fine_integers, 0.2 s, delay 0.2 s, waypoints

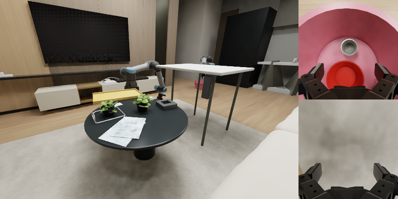R -166 -278 72, 7 -29 -95, 99 -6 9, 85. L -503 1438 278, 31 0 -95, 0 -100 0, 85. Camera 1373 -1480 838, -79 51 -34, 55 84 0
-16580,-27800,7240,20999,19523,-2194,8481,-50325,143845,27845,-30986,4,-4958,8476

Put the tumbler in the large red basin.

-16595,-27740,7278,20978,19489,-2252,8500,-50400,143640,28844,-30975,27,-4953,8466
